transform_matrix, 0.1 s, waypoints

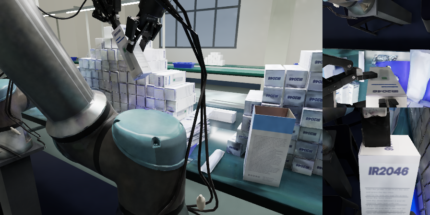R 280 -45 339, 0 50 -87, 100 -1 0, 48. L 271 23 410, 8 -50 -86, 0 87 -50, 5. Camera -245 -486 347, 80 53 -29, 55 -84 0
right matrix: 0.008 1.000 -0.001 0.280 0.867 -0.006 0.499 -0.045 0.499 -0.005 -0.867 0.339; gripper: 0.048
left matrix: -0.997 0.002 0.081 0.271 -0.038 0.865 -0.500 0.023 -0.071 -0.501 -0.862 0.410; gripper: 0.005

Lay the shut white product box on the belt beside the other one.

right matrix: 0.004 1.000 0.007 0.280 0.865 -0.008 0.502 -0.045 0.502 0.004 -0.865 0.340; gripper: 0.047
left matrix: -0.997 0.005 0.082 0.271 -0.036 0.868 -0.496 0.025 -0.074 -0.497 -0.865 0.413; gripper: 0.006
